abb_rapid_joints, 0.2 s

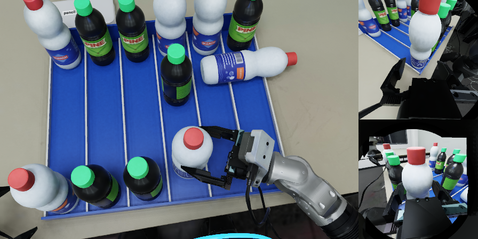R joints -20 -52 22 -27 48 12 29, 249 -3 150, 33 94 -6, 95 -33 2, 65. L joints 33 72 21 17 -64 -22 -83, 163 298 122, 54 -75 -40, -81 -58 0, 82. Camera 103 27 675, 36 -2 -93, -5 -100 0
T_ROB_R: MoveAbsJ [-19.7,-51.9,22.2,-26.6,47.9,12.3,29.4], vmax, fine, tool0;
T_ROB_R: g_MoveTo 65.5;
T_ROB_L: MoveAbsJ [33.4,71.6,20.9,17.4,-63.7,-21.9,-83.3], vmax, fine, tool0;
T_ROB_L: g_MoveTo 81.9;

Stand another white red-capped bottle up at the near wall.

T_ROB_R: MoveAbsJ [-11.8,-54.7,21.7,-35.3,47.1,11.6,26.4], vmax, fine, tool0;
T_ROB_R: g_MoveTo 54.5;
T_ROB_L: g_MoveTo 82.8;
